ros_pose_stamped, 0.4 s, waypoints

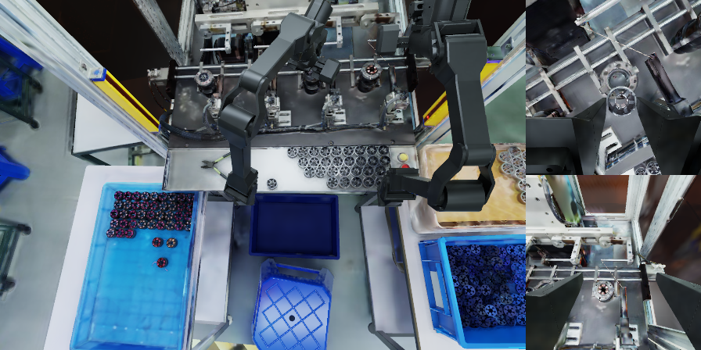R 349 -219 416, 76 2 -64, 2 -100 -1, 86. L 360 18 275, 26 -15 -95, -50 -87 -1, 31. Camera -187 64 1022, 28 11 -95, 3 -99 -11
right_pose: {position: {x: 0.3493, y: -0.2190, z: 0.4160}, orientation: {x: -0.907, y: -0.006, z: -0.422, w: 0.006}}
right_gripper: {position: 0.0858}
left_pose: {position: {x: 0.3599, y: 0.0178, z: 0.2754}, orientation: {x: 0.955, y: -0.256, z: 0.148, w: 0.036}}
left_gripper: {position: 0.0314}

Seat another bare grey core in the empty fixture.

right_pose: {position: {x: 0.3493, y: -0.2190, z: 0.4162}, orientation: {x: -0.906, y: -0.007, z: -0.422, w: 0.006}}
right_gripper: {position: 0.0463}
left_pose: {position: {x: 0.3645, y: 0.0148, z: 0.2742}, orientation: {x: 0.954, y: -0.256, z: 0.150, w: 0.036}}
left_gripper: {position: 0.0000}
